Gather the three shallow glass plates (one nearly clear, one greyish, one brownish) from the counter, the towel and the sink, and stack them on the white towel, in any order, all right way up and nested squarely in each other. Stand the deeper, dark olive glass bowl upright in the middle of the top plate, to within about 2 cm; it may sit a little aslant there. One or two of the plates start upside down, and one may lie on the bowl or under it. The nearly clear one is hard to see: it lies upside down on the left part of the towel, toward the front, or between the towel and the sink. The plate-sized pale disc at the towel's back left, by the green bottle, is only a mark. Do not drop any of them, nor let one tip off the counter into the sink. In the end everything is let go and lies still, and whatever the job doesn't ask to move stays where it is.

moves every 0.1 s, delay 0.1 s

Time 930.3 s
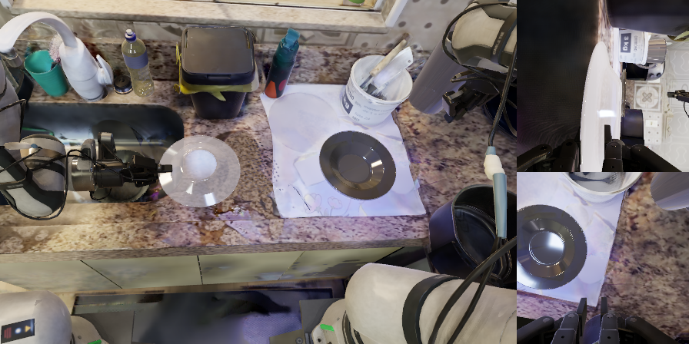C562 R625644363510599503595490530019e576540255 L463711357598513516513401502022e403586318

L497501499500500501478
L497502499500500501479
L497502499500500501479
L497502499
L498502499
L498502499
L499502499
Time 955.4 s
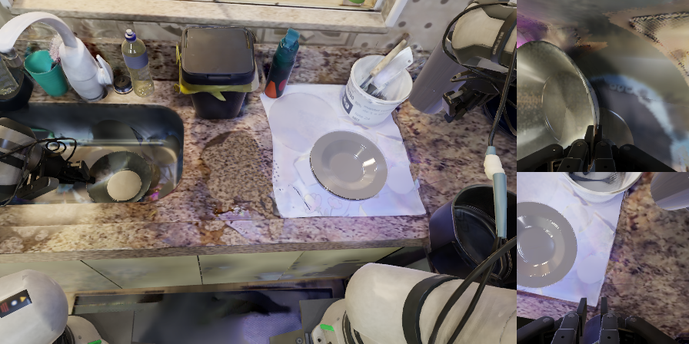C562 R625644363510599503595490530019e576540255 L399749365555583508418556489006e383588311

L505423498
L510412497
L513426495498500497494
L514427492497499497494
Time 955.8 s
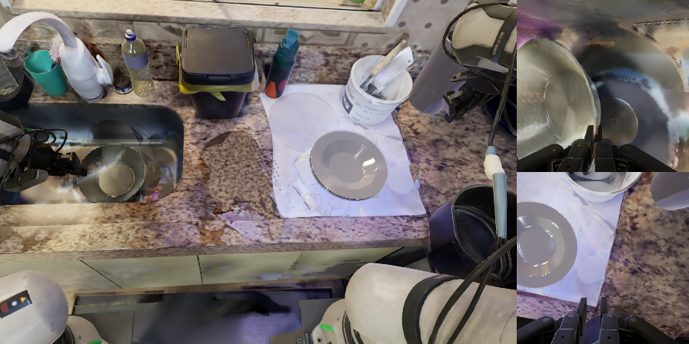C562 R625644363510599503595490530019e576540255 L396735366554584510416554491006e387578307

L514427490496499497494
L514422490495499497494
L515417489495500498494
L516415487496500498494
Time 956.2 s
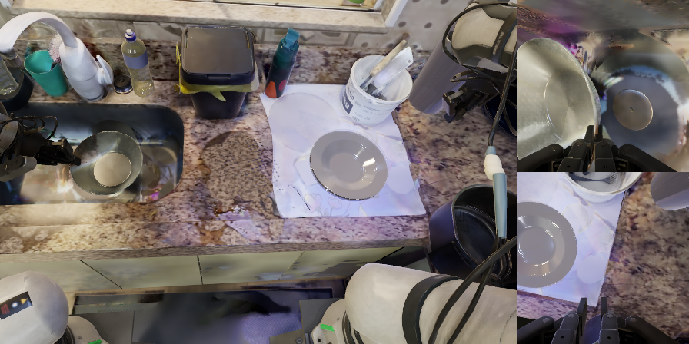C562 R625644363510599503595490530019e576540255 L397719366555583510417555491006e392566299

L522419480496499499494
L528424473495499499494
L538433463495499499494
L546439456495499499494
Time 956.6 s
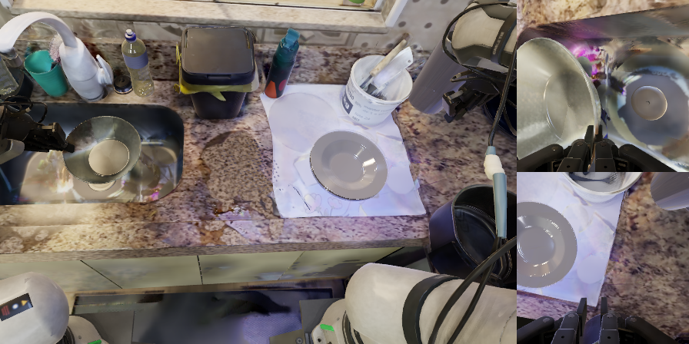C562 R625644363510599503595490530019e576540255 L402699363555583510418556492006e401554287

L537454462496499499494
L533462467496499499494
L527468475497498499494
L525472480497498499494
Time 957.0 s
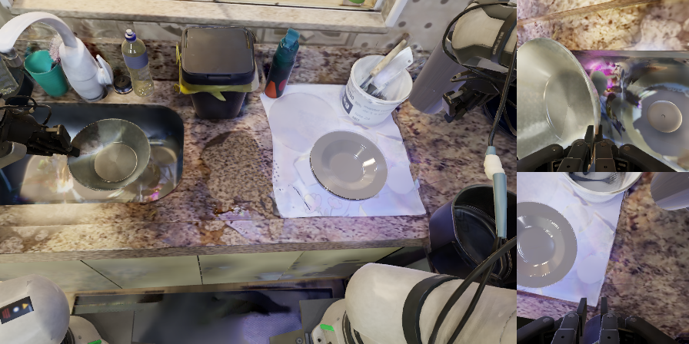C562 R625644363510599503595490530019e576540255 L409692355555583508417555492006e408547278

L524474484497497498494
L523475487497497498494
L521476489497497498494
L520476491498497498494
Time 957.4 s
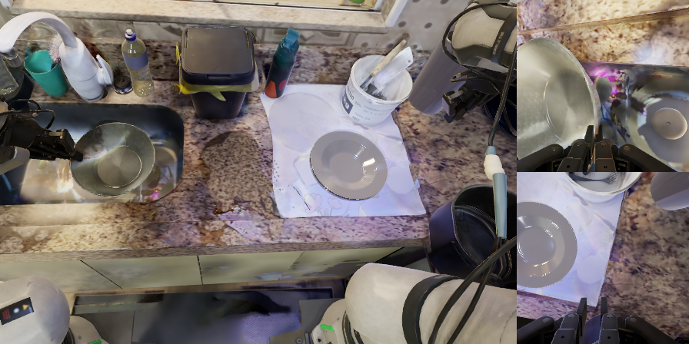C562 R625644363510599503595490530019e576540255 L413689351554584507417555492006e411545273

L519477492498497498494
L519477492498497498494
L518478492498497498494
L517479493497497498494
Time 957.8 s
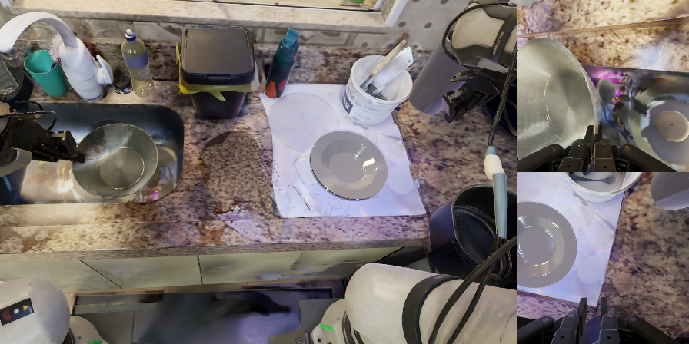C562 R625644363510599503595490530019e576540255 L415687349554584508417555492006e413544271

L515481495497497498494
L513482497497497498494
L512483498498498498494
L512483498498498498494
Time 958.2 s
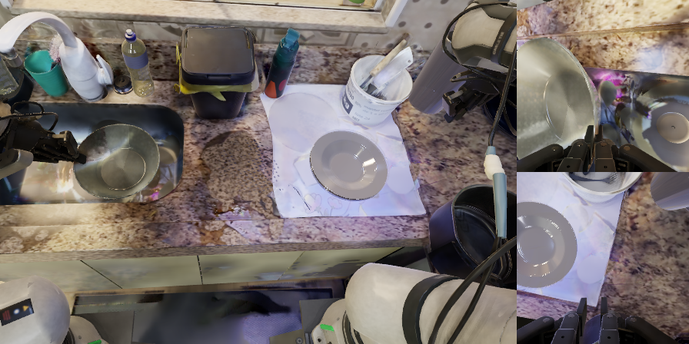C562 R625644363510599503595490530019e576540255 L416687349554584508417555492006e414543269

L512483498498498498494
L510485498498498498494
L506489498
L502494498
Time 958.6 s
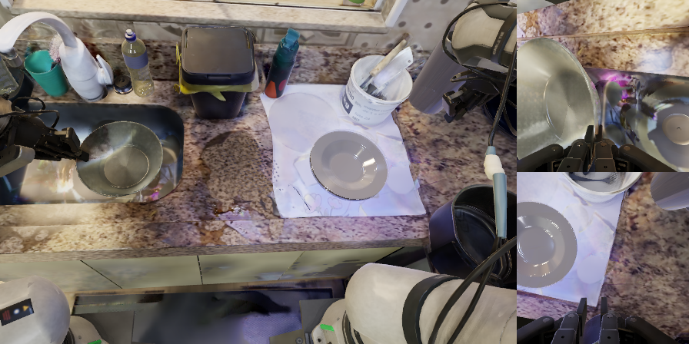C562 R625644363510599503595490530019e576540255 L419683349556583507418556491006e415543267

hold
L498502499
L498503500
L498503501
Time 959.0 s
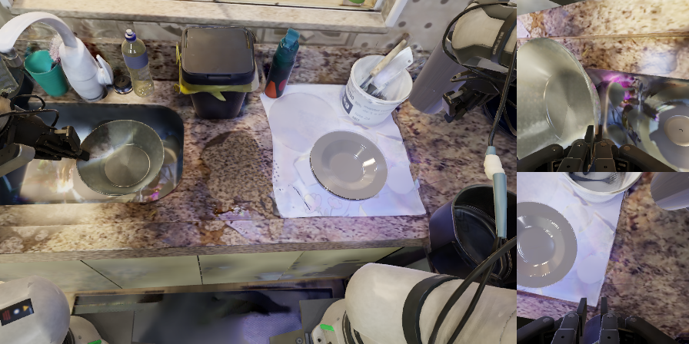C562 R625644363510599503595490530019e576540255 L419682348556583507418556489006e416542265

L498503501
L498502501
L498502501
L498502501
L499502501
L499502501
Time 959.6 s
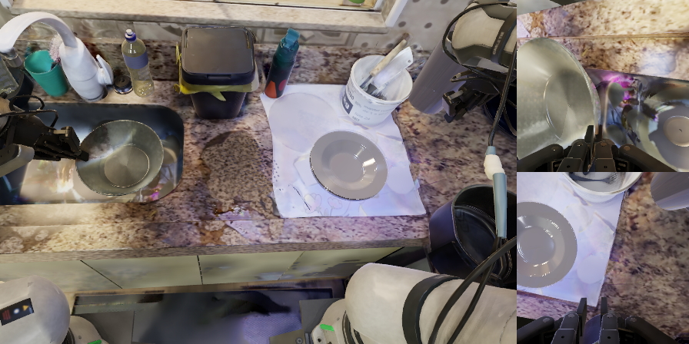C562 R625644363510599503595490530019e576540255 L419682348556583508418556489006e416542265

L500502502
L499501502
L499500503
L499500503
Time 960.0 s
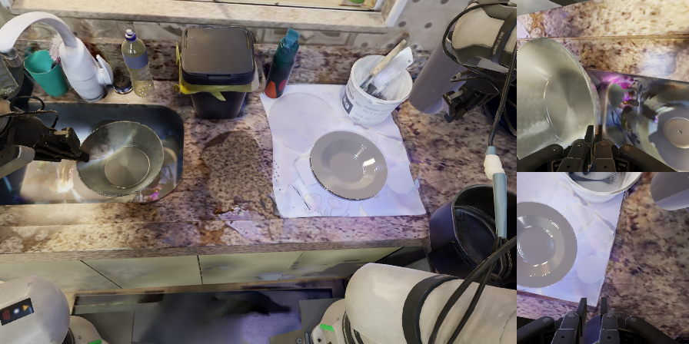C562 R625644363510599503595490530019e576540255 L419682348556582507418557489006e416542266

L499500502
hold
hold
hold
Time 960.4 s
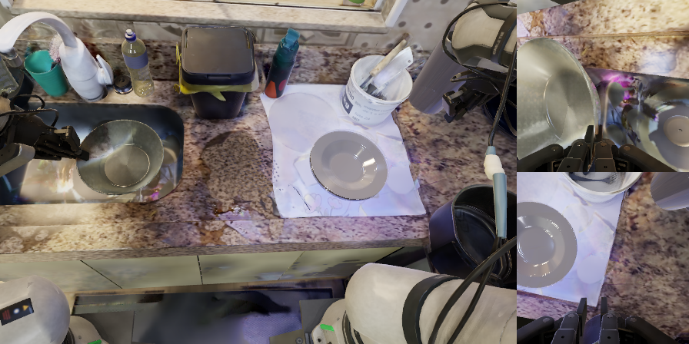C562 R625644363510599503595490530019e576540255 L419682348556583507418556489006e416542266

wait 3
L515498500
L530496500500502501494
L543494500500503501494
L537494500
L539492501
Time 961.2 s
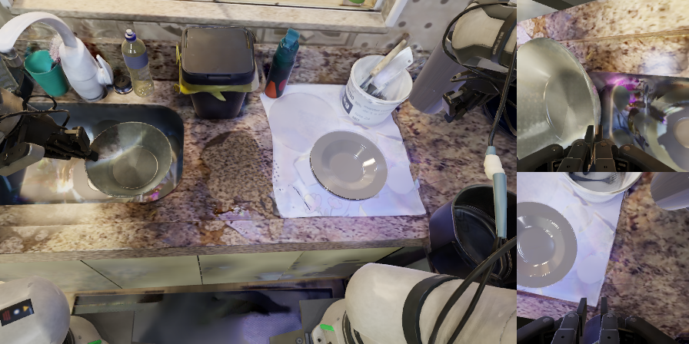C562 R625644363510599503595490530019e576540255 L427682349557582503418557494006e417542266

L541490501500498501494
L546490500501498502494
L536491499501497502494
L537492499501497502494
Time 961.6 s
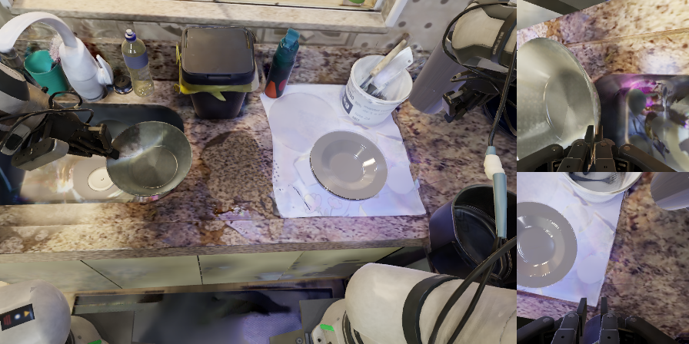C562 R625644363510599503595490530019e576540255 L438681350557582501418557497006e420542266

L538492498501497502494
L543491499501498502494
L534493499501497503494
L536492500501498503494
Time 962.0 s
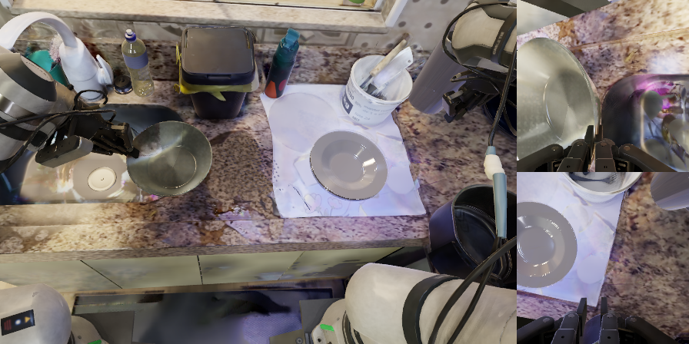C562 R625644363510599503595490530019e576540255 L449679350557582499418557499006e422542265

L538492502501498502494
L544491504501499502494
L535492505501497501494
L537492508501498501494
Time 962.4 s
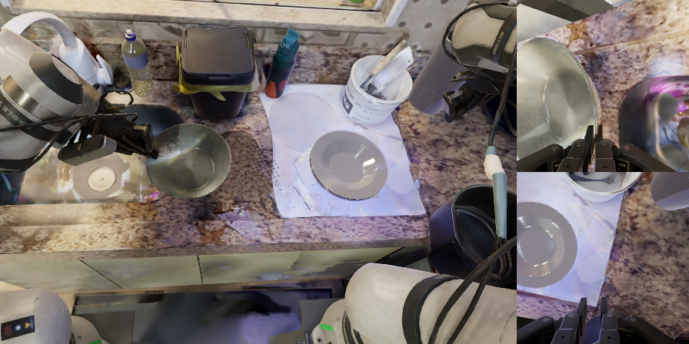C562 R625644363510599503595490530019e576540255 L460678349556583496417556502006e425542264

L539493510501499501494
L545494512501500501494
L537496511
L539499513500499501494
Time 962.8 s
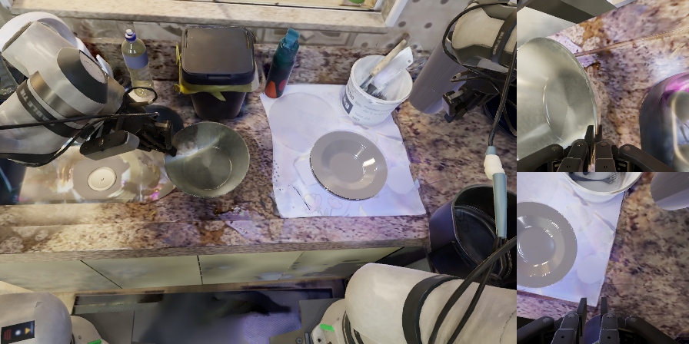C562 R625644363510599503595490530019e576540255 L472675351555583494417556507006e427542265

L541500515500500501494
L546500517499502501494
L536501514
L538502515499501502494
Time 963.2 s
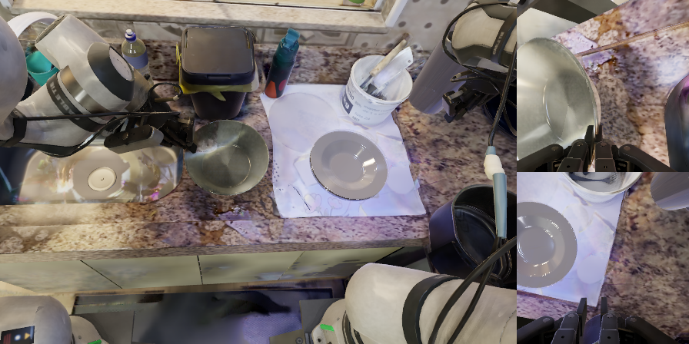C562 R625644363510599503595490530019e576540255 L482674353555583492418556510006e428543268

L539502516500501502494
L546501517500502502494
L537501515
L540501515500501502494
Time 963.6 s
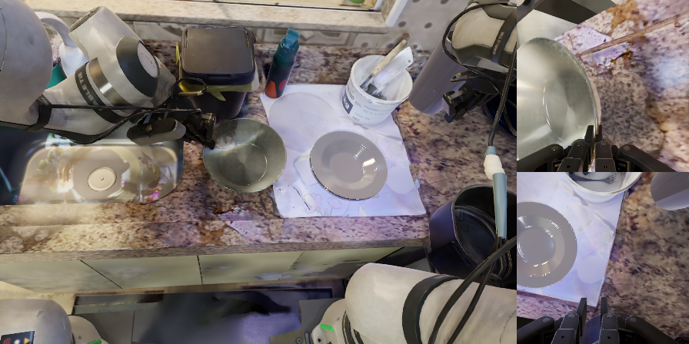C562 R625644363510599503595490530019e576540255 L493674356554583489418555514006e428545274

L541502516500502502494
L547502517500503502494
L539502515
L542502516500501501494
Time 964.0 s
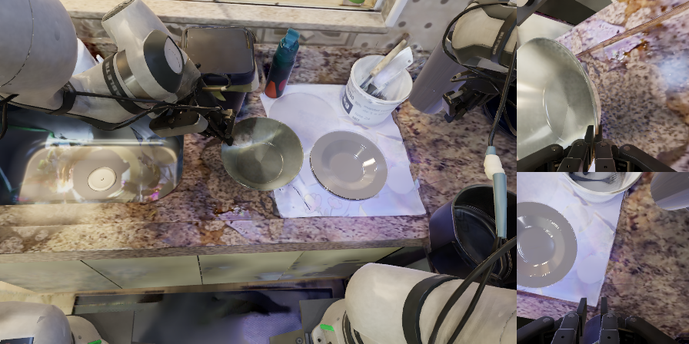C562 R625644363510599503595490530019e576540255 L503673358552584485418554519006e430547280

L544502516500502501494
L550501517500503501494e521516524
L541501514e521513518
L543502513499502501494
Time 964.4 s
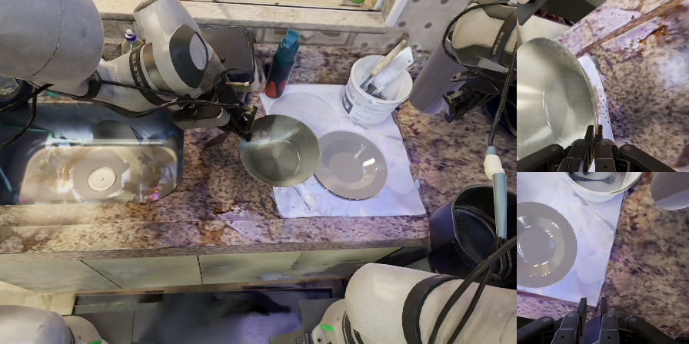C562 R625644363510599503595490530019e576540255 L514673362551584483419554524006e432550286

L543501512498503501494
L547500513498504502494
L538500511498502502494
L542499512499502501494
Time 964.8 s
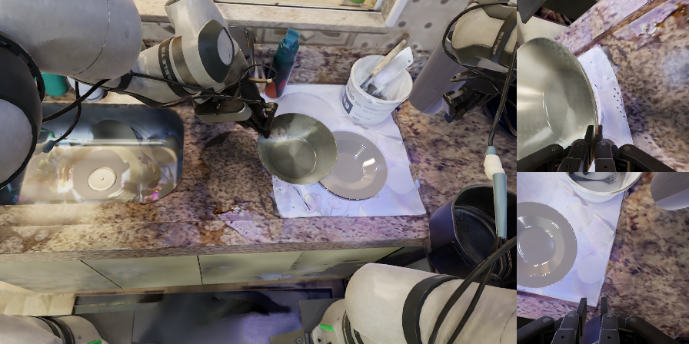C562 R625644363510599503595490530019e576540255 L525673365550585480420553528006e440554290

L546499512498503500494
L551498513498503500494
L542498511e539521504
L545500511498501500494
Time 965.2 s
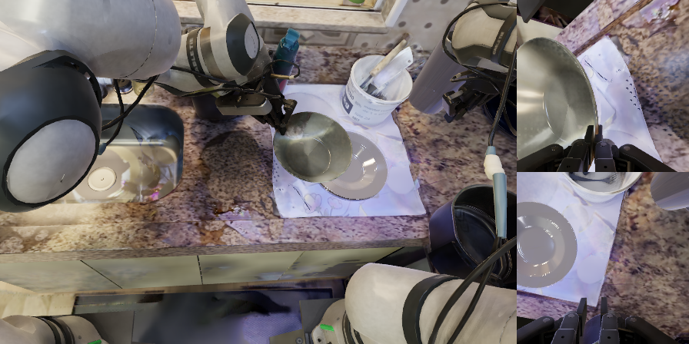C562 R625644363510599503595490530019e576540255 L536673368547585477422552534006e450560292

L548502511498502500494
L551502512498502500494
L555507513498502500494
L555511513
